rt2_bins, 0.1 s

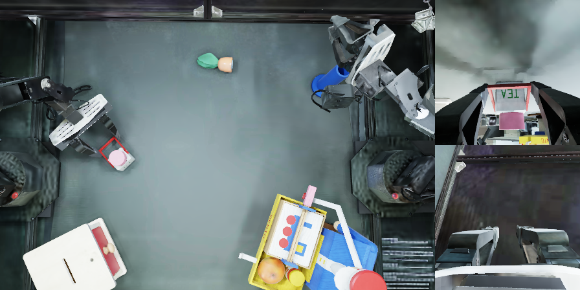R 281 -241 262, 80 53 -26, 21 15 97, 22. L 83 249 25, -41 -36 -84, 68 -74 -2, 51. Camera -7 3 835, 11 -4 -99, -1 -100 4

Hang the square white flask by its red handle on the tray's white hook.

0 128 128 128 128 128 128 169 128 128 130 134 121 128 96
